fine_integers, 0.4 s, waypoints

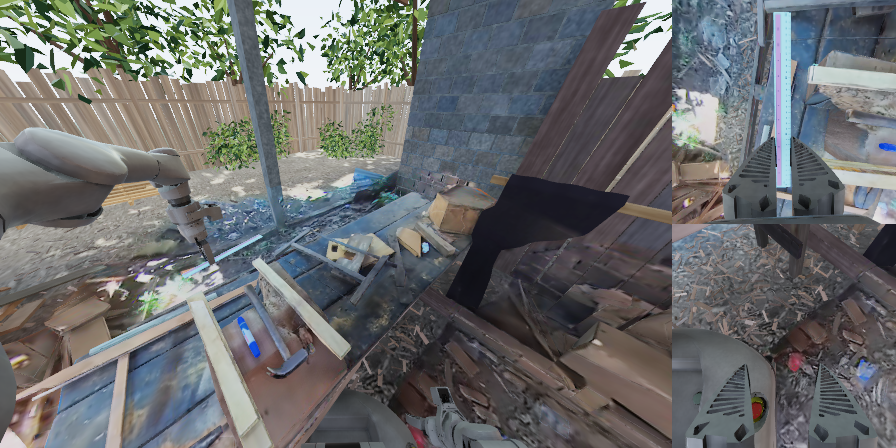R 228 -300 -177, 34 0 -94, 0 -100 0, 119. L 579 498 244, 0 0 -100, -61 -79 0, 26. Base. Camera 45 23 749, 84 -1 -54, -1 -100 1
22761,-29977,-17747,30931,37,5449,11868,57867,49751,24395,-29707,10202,15,2614,0,0,0

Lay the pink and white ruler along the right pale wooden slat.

22773,-29977,-17729,30931,37,5451,11866,59915,44671,23733,-26084,16411,365,2104,0,0,-1
